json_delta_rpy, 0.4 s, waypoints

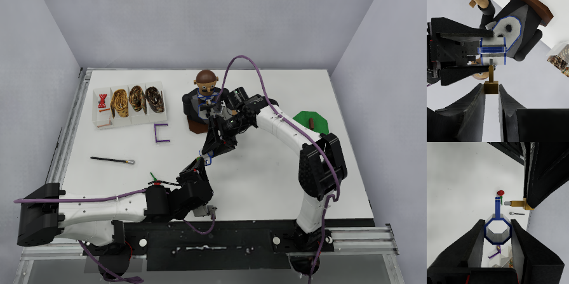R 259 3 160, -15 75 -64, -11 63 77, 36. L 206 33 183, 78 -39 -48, 1 79 -62, 16. Camera -170 17 962, 50 -3 -87, -2 -100 3

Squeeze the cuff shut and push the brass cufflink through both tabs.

{"right": {"position": {"x": -0.5, "y": 0.2, "z": -0.5}, "rotation": {"roll": 0.1, "pitch": -0.5, "yaw": 0.0}, "grip": 0.00}, "left": {"position": {"x": 1.3, "y": -1.8, "z": -3.0}, "rotation": {"roll": -0.5, "pitch": 0.7, "yaw": -0.5}, "grip": 0.00}}
